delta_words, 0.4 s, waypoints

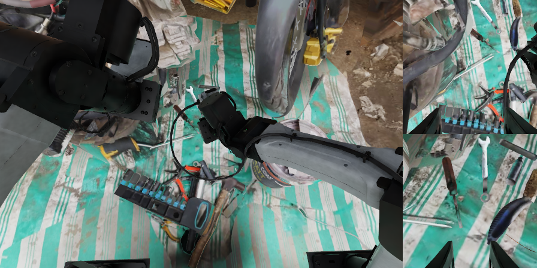R 29 554 277, -28 76 58, 90 0 43, 30. L -115 349 217, 6 90 44, 98 4 -20, 53. Camera 715, 1 92 39, 100 -1 0

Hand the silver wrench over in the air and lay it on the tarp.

R right 32 up 41 near 59 cw 1 open 1 L left 2 down 2 tipleft 1 open 1
